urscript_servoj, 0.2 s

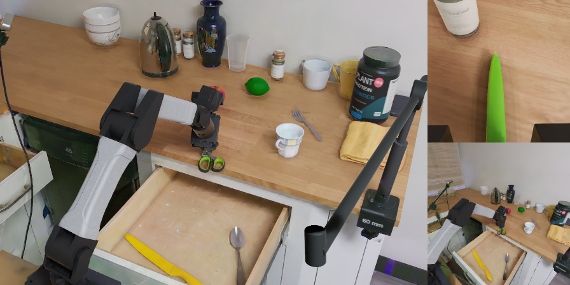R joints -5 141 105 -13 -14 -15, 588 -24 18, 66 18 -73, 27 -96 0, 19. Camera -402 -511 842, 73 34 -59, 43 -90 0
servoj([-0.0925, 2.4524, 1.8404, -0.2350, -0.2456, -0.2691])
rq_move(191)

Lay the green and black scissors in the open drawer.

servoj([-0.0993, 2.3731, 1.8358, -0.3116, -0.2575, -0.2717])
rq_move(255)
